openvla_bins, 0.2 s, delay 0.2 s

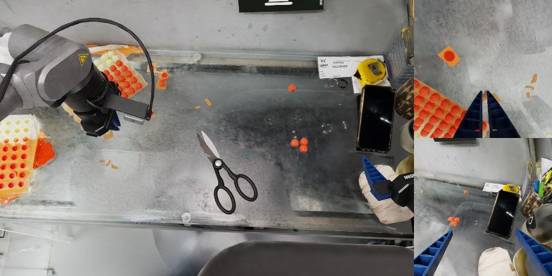R 352 35 667, -20 -55 81, 97 -23 8, 101. L -214 -29 820, 16 38 91, -21 92 -34, 7. Camera 791, 0 -35 -94

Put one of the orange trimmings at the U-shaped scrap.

128 128 128 128 128 128 255 128 129 132 128 128 128 3
